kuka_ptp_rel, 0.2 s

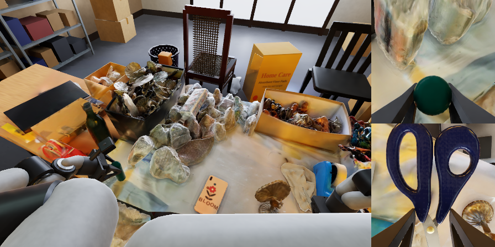R joints 53 77 48 -129 -23 -76 -81, 217 -322 118, -20 2 -98, 12 99 0, 38. L joints 26 96 1 -116 43 0 -33, 409 313 118, 37 -55 -75, -83 -56 0, 34. Torso joints 720. Base. Camera 65 61 695, 70 1 -72, 0 -100 -1

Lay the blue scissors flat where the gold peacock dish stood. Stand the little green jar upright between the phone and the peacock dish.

R: PTP_REL {A1 0.60, A2 0.30, A3 1.22, A4 0.22, A5 3.75, A6 2.36, A7 -1.69}
R: GRIP(0.0)
L: PTP_REL {A1 0.07, A2 0.13, A3 -0.05, A4 -1.55, A5 0.00, A6 0.00, A7 1.12}
L: GRIP(0.0)
